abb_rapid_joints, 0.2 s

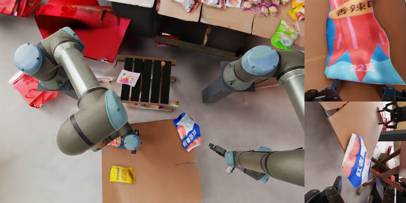R joints 269 -22 110 -135 -138 -128, -356 -389 232, 47 74 -49, 26 41 87, 64. L joints -55 -23 112 -180 -90 -47, -329 69 171, 0 0 -100, 99 -13 0, 65. Camera -304 -23 1426, 18 -1 -98, 0 -100 1
T_ROB_R: MoveAbsJ [268.9,-21.9,109.6,-135.2,-138.0,-127.9], vmax, fine, tool0;
T_ROB_R: g_MoveTo 64.2;
T_ROB_L: MoveAbsJ [-55.1,-23.2,112.4,-179.9,-90.3,-46.9], vmax, fine, tool0;
T_ROB_L: g_MoveTo 65.0;

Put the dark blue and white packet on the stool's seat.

T_ROB_R: g_MoveTo 63.9;
T_ROB_L: MoveAbsJ [-56.1,-23.5,113.6,-181.0,-90.3,-47.9], vmax, fine, tool0;
T_ROB_L: g_MoveTo 65.6;
